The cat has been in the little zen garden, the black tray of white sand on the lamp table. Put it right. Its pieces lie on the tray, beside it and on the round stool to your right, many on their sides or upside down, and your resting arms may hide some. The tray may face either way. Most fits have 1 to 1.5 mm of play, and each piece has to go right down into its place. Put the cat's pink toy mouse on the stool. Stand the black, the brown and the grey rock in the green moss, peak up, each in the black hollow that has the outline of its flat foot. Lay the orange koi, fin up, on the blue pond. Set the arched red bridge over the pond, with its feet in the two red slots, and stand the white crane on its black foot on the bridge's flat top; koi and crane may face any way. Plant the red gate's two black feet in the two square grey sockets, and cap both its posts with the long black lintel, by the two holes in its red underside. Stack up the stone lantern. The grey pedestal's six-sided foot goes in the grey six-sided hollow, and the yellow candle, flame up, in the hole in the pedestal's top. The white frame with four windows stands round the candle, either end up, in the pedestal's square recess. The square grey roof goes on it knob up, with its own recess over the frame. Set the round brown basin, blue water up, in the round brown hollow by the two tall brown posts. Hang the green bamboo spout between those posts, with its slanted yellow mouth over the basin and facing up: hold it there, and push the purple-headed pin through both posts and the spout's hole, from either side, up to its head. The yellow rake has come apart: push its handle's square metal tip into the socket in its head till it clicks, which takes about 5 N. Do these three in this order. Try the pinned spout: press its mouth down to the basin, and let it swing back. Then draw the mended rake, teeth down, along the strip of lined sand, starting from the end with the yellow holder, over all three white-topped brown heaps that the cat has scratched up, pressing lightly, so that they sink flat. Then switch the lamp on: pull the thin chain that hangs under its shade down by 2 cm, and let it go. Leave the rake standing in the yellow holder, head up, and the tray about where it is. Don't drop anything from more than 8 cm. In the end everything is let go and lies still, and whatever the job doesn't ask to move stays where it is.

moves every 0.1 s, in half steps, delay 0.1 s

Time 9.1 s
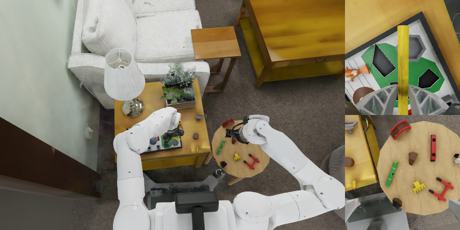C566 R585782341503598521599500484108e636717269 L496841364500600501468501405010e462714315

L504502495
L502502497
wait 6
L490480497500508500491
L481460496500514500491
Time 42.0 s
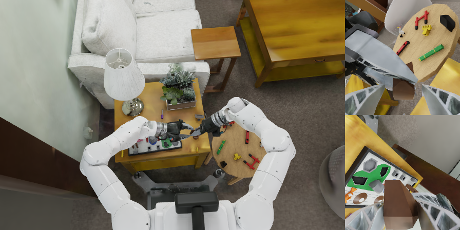C566 R526809358427564477462434436034e603716313 L528807358588547508465576445043e427724299

L506504502
hold
L499500502500500500470
L499500502500500500470
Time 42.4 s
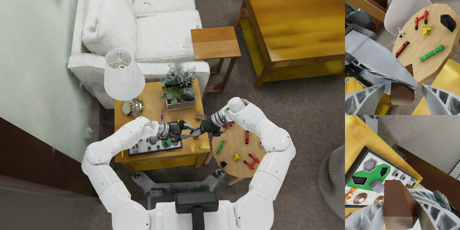C566 R526809358427564477462434436034e603716313 L529808358588547508465576445037e428724300

L500500500500498500483
L500500500500498500490
L500500500500500500490
L500500500500500500490
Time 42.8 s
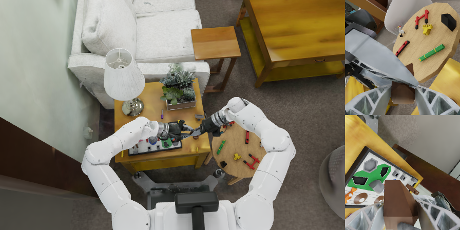C566 R526809358427564477462434436034e603716313 L529808359588547508465576445024e428724300

hold
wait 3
R500498500500500500514
R500498500500500500511
R500500500500500500507
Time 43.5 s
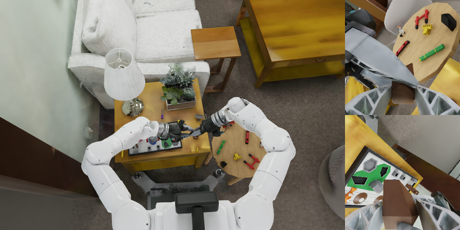C566 R526809358427564477462434436037e603716313 L529808359588547508465576445024e428724300

hold
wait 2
R509496502
R513492502
R518490506
